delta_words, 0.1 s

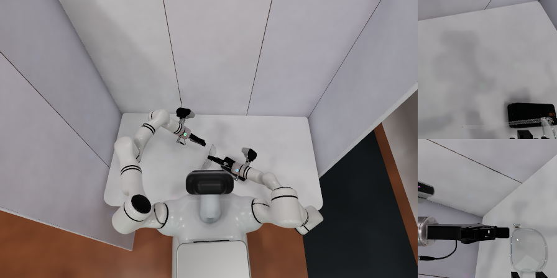R 3 1179 524, -78 37 50, 47 88 9, 26. L -35 1168 599, 57 82 1, 71 -49 -50, 0. Camera 1336, -1 88 48, 100 1 0

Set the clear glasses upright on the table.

R right 0 tipaway 0 close 26 L left 11 up 6 near 29 tipaway 2 cw 2 tipright 2 open 15
